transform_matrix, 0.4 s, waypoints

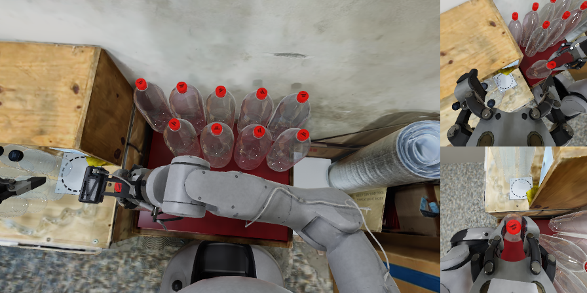R 289 284 348, 4 76 -65, 100 -5 0, 31. L 320 442 466, 66 -39 -64, -50 -87 1, 121. Camera 227 38 974, 27 1 -96, 5 -100 0
right matrix: 0.035 0.999 0.040 0.289 0.644 -0.053 0.763 0.284 0.764 -0.001 -0.645 0.348; gripper: 0.031
left matrix: 0.559 -0.500 0.661 0.320 -0.315 -0.866 -0.388 0.442 0.767 0.009 -0.642 0.466; gripper: 0.121

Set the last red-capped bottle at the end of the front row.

right matrix: 0.241 0.926 0.292 0.428 0.598 -0.379 0.706 0.292 0.764 0.005 -0.645 0.349; gripper: 0.017
